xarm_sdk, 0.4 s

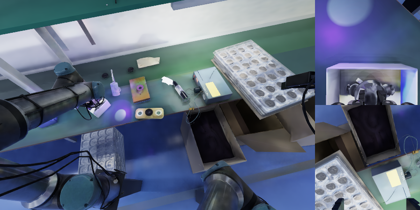R 376 -370 404, 47 3 -88, 2 100 5, 88. L 446 507 56, 0 0 -100, -89 46 0, 20. Camera 77 -6 749, 49 14 -86, 14 -99 -8
right.set_servo_cartesian([376.3, -370.3, 404.5, 177.0, 27.6, 177.4])
right.set_gripper_position(850)
left.set_servo_cartesian([445.5, 506.7, 55.7, 179.9, 0.3, -117.7])
left.set_gripper_position(195)

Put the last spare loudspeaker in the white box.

right.set_servo_cartesian([376.3, -370.3, 404.5, 177.0, 27.7, 177.4])
left.set_servo_cartesian([444.4, 507.0, 44.5, 179.9, 0.2, -117.7])
left.set_gripper_position(3)
